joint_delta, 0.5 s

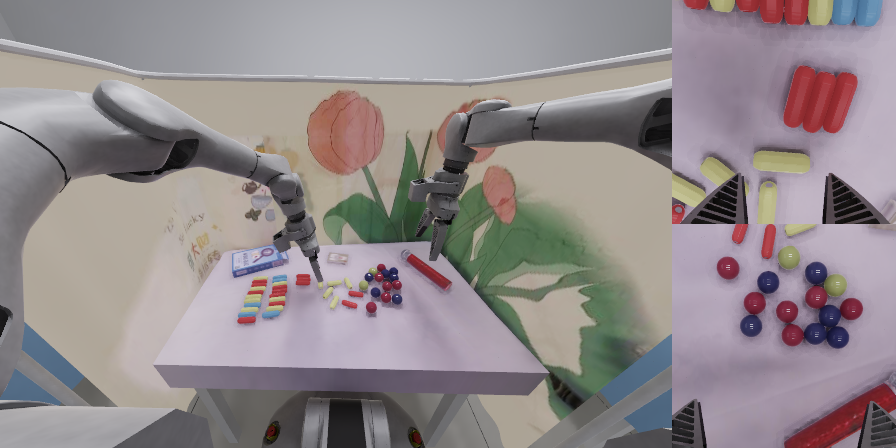R joints 45 -45 -118 -82 29 -31 78, 431 -245 205, 0 8 -100, 100 0 0, 119. L joints -39 23 136 -74 104 -34 39, 454 103 59, 8 -23 -97, 96 28 1, 60. Base. Camera -122 25 579, 88 2 -48, 3 -100 1

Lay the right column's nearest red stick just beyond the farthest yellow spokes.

L502570415443164308130501 B500500500
